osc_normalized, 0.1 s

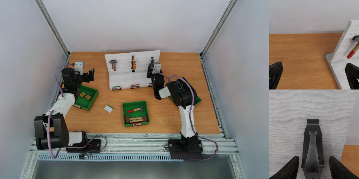R 526 -126 130, 99 11 1, 11 -99 0, 45. L 415 306 213, 92 -17 -35, -15 -99 9, 92. Camera -156 5 951, 50 0 -86, 0 -100 1

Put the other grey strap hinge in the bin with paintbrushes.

[0.000, 0.000, 0.000, 0.000, 0.000, 0.000, 0.00, 0.000, 0.000, 0.000, 0.000, 0.000, 0.000, -1.00]
